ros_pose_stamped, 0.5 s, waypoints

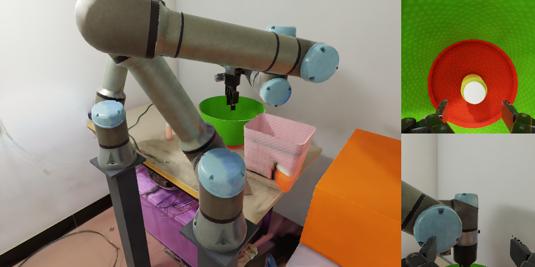R 409 -65 461, 71 70 0, 70 -71 1, 87. L 576 114 196, 0 0 -100, 61 80 0, 68. Camera -395 -537 670, 66 58 -48, 66 -75 0
right_pose: {position: {x: 0.4092, y: -0.0648, z: 0.4612}, orientation: {x: -0.652, y: -0.270, z: -0.656, w: 0.267}}
right_gripper: {position: 0.0872}
left_pose: {position: {x: 0.5762, y: 0.1137, z: 0.1964}, orientation: {x: -0.319, y: -0.948, z: -0.001, w: 0.001}}
left_gripper: {position: 0.0684}

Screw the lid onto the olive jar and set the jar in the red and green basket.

right_pose: {position: {x: 0.4092, y: -0.0649, z: 0.4612}, orientation: {x: -0.652, y: -0.271, z: -0.656, w: 0.267}}
right_gripper: {position: 0.0876}
left_pose: {position: {x: 0.5483, y: 0.1126, z: 0.2934}, orientation: {x: -0.319, y: -0.948, z: -0.001, w: 0.000}}
left_gripper: {position: 0.0682}
